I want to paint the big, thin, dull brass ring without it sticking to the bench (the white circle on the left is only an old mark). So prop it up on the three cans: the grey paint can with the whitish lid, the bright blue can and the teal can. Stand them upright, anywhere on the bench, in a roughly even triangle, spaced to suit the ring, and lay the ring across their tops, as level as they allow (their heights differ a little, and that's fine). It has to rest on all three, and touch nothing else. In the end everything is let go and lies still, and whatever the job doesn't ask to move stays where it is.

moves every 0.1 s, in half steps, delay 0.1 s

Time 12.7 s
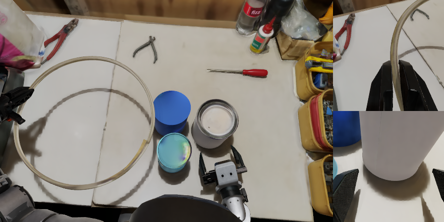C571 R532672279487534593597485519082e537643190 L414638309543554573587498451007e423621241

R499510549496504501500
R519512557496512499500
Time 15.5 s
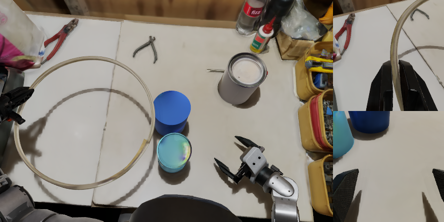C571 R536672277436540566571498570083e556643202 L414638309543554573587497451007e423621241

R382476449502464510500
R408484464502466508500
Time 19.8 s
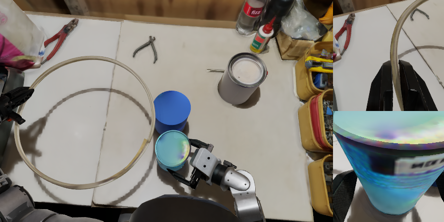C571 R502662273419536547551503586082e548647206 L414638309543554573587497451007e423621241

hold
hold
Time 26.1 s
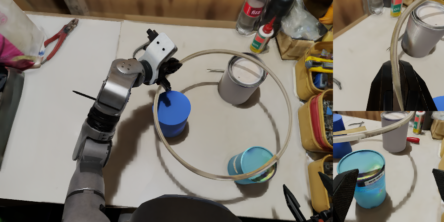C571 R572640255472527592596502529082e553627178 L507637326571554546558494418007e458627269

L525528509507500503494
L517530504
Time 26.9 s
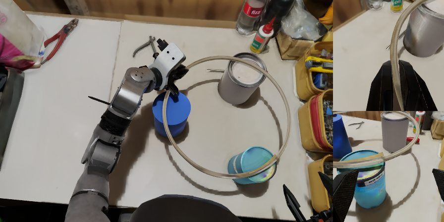C571 R572640255472527592596502529082e553627178 L512648327570553548558496419007e461631267

L510500498
L510500498
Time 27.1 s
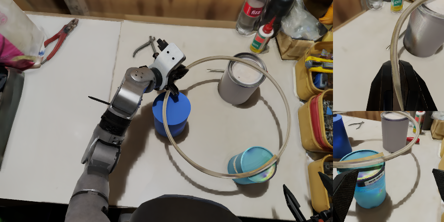C571 R572640255472527592596502529082e553627178 L512648327570553548558497419007e461631267

L508500498
L505500497
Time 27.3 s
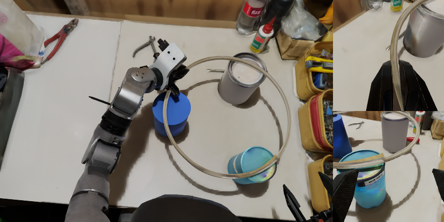C571 R572640255472527592596502529082e553627178 L512648327570553548558497418007e462632267

L503500497
hold
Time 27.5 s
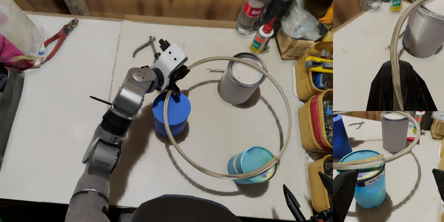C571 R572640255472527592596502529082e553627178 L513648327570553548557498418007e462632267

hold
L500500500500500500528
L500500500500500500528
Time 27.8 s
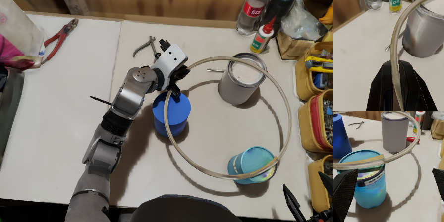C571 R572640255472527592596502529082e553627178 L513648327570554547557498418011e462632267

L500496502502500498520
L500494502
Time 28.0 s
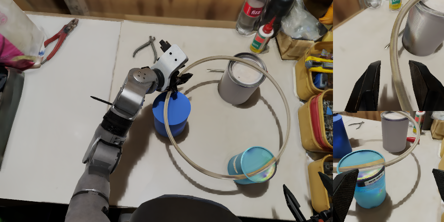C571 R572640255472527592596502529082e553627178 L513649327569555547557497418032e462632267

L500494502
L500494502
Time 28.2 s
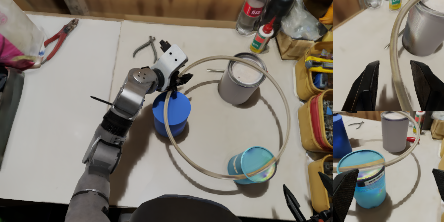C571 R572640255472527592596502529082e553627178 L513649327570554547557497418034e462632267

L500496502
L493480495
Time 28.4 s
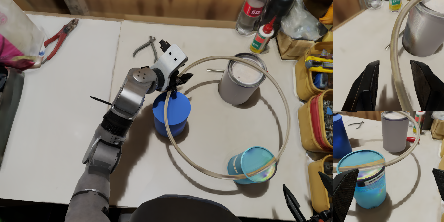C571 R572640255472527592596502529082e553627178 L513648327570554547557497418034e462632267

L485464489
L468450476502502498500
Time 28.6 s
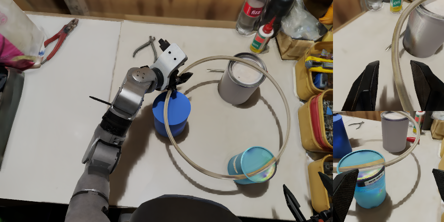C571 R572640255472527592596502529082e553627178 L512647327569553548558498418034e461631267

L458444467503504493500
L434452445506506488540
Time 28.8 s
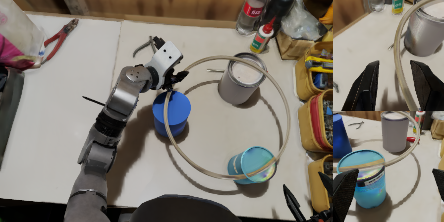C571 R572640255472527592596502529082e553627178 L508642325569553549558499419034e458631266

L417462431505504487540
L427470439508500488534
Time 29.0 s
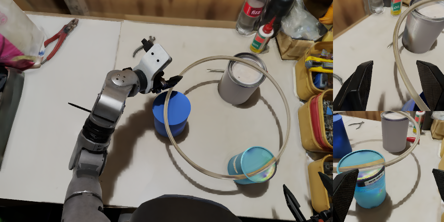C571 R572640255472527592596502529082e553627178 L504640322571551549557499418048e454632265

L448472452508498490515
L474482475505498493505
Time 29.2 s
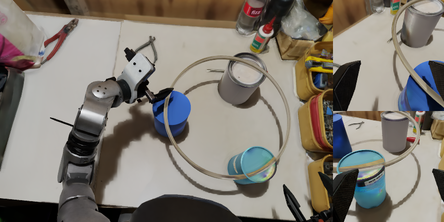C571 R572640255472527592596502529082e553627178 L495637315573547550558498418079e447635259

L487492489
L495498497
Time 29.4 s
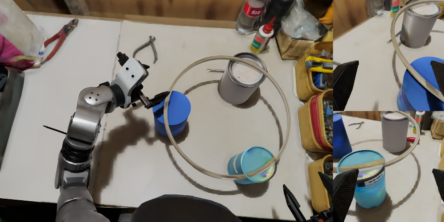C571 R572640255472527592596502529082e553627178 L493635314573544552558499419082e445636257

L498504498
L498506498
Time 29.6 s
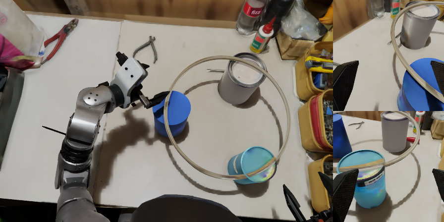C571 R572640255472527592596502529082e553627178 L493635314573543552558499419082e445636257

L498506498
L498506498
L498504500
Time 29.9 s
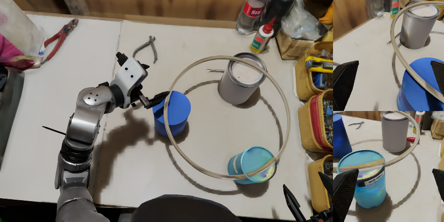C571 R572640255472527592596502529082e553627178 L493635313574544552558499419082e445636257

hold
hold
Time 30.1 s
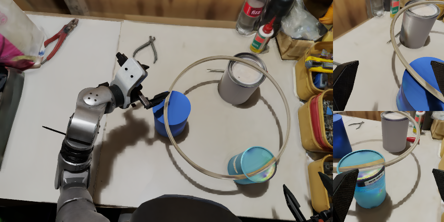C571 R572640255472527592596502529082e553627178 L493635313573544552558498419082e445636257

hold
hold
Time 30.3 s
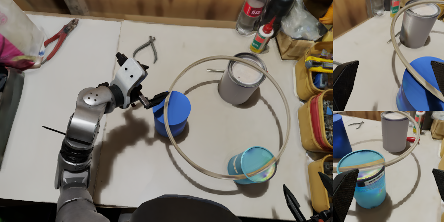C571 R572640255472527592596502529082e553627178 L493636313573544552558498419082e445636257

hold
hold
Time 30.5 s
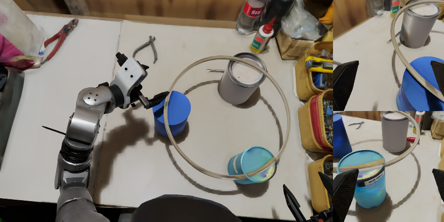C571 R572640255472527592596502529082e553627178 L493636313573544552558498419082e445636257

hold
hold
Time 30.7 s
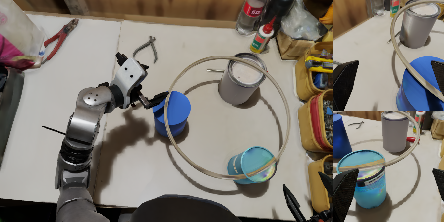C571 R572640255472527592596502529082e553627178 L493636313573544552558498419082e445636257

hold
hold
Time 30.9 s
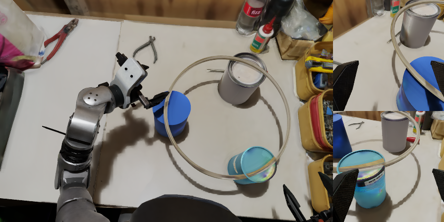C571 R572640255472527592596502529082e553627178 L493636313573544552558498419082e445636257

hold
hold
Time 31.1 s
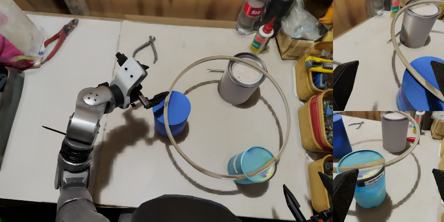C571 R572640255472527592596502529082e553627178 L493636313573544552558498419082e445636257

hold
hold
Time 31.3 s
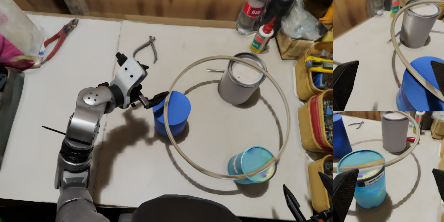C571 R572640255472527592596502529082e553627178 L493636313573544552558498419082e445636257

done
